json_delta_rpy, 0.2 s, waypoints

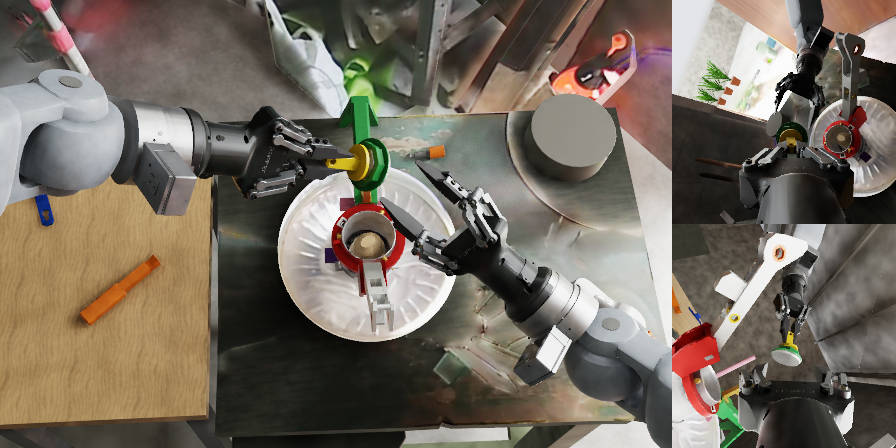R 516 23 185, 49 81 32, 16 -45 88, 72. L 524 88 215, 29 -79 -54, -56 32 -77, 14. Camera 92 60 959, 43 4 -90, 8 -100 0

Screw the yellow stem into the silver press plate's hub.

{"right": {"position": {"x": 0.3, "y": 0.0, "z": 0.8}, "rotation": {"roll": 0.0, "pitch": -0.1, "yaw": 0.0}}, "left": {"position": {"x": 4.7, "y": -4.0, "z": 1.5}, "rotation": {"roll": -3.7, "pitch": 2.2, "yaw": 1.9}, "grip": 0.00}}
